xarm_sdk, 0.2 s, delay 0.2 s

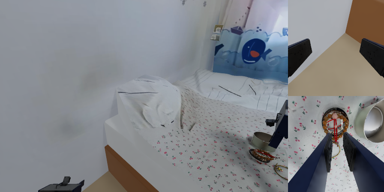R 543 -550 124, 1 0 -100, 72 -70 1, 17. L 572 388 -200, 73 1 -68, 1 -100 -1, 86. Base. Camera 107 -1 561, 90 0 -44, 0 -100 0
right.set_servo_cartesian([543.2, -550.2, 123.6, 179.5, -0.5, 45.9])
right.set_gripper_position(170)
left.set_servo_cartesian([572.2, 387.8, -200.1, -179.2, -47.3, 0.0])
left.set_gripper_position(850)
base.move(0.0, 0.0, 0.0)

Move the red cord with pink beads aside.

right.set_servo_cartesian([542.5, -550.6, 113.7, 179.7, 0.0, 45.7])
right.set_gripper_position(171)
left.set_servo_cartesian([572.1, 388.0, -200.1, -179.2, -47.3, 0.1])
